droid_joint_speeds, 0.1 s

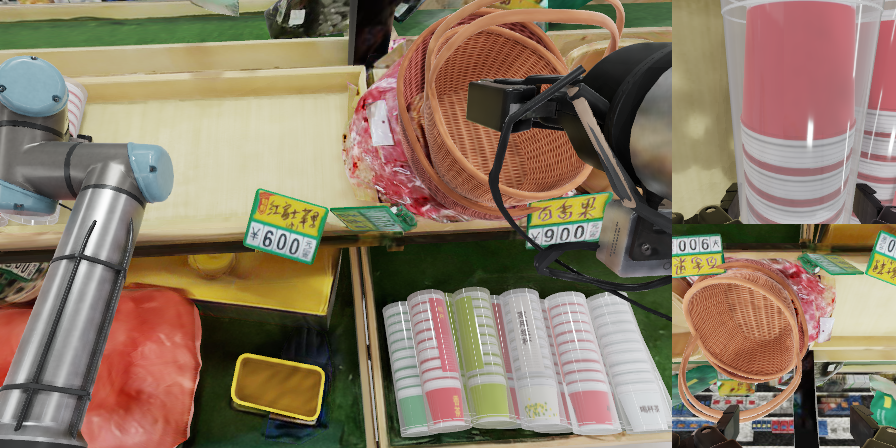R joints 92 -110 63 -101 -92 1, 395 -165 807, 85 0 -53, 0 100 0, 88. L joints 85 -75 71 -114 -59 5, 717 517 461, 44 48 -76, -9 87 49, 88. Camera 94 21 1046, 59 -3 -81, -6 -100 0

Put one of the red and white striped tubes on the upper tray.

[0.00, 0.00, 0.00, 0.00, 0.00, 0.00, 0.00, -0.07, -0.04, -0.13, 0.20, 0.03, -0.07, 0.00]
